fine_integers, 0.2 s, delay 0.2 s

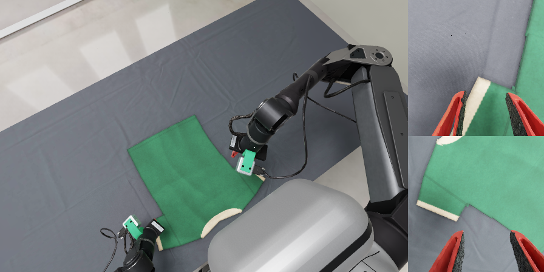R 301 -133 213, -4 28 -96, 79 60 15, 40. L 304 234 47, 39 -16 -91, 17 -96 24, 35. Camera 218 67 926, 27 -19 -94, -58 -82 0
30066,-13330,21310,-12888,-26648,-3603,4017,30352,23416,4719,28670,3125,5541,3534

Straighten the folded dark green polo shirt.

30077,-13309,21313,-12876,-26666,-3601,4046,32083,20582,3987,28715,441,8982,3640
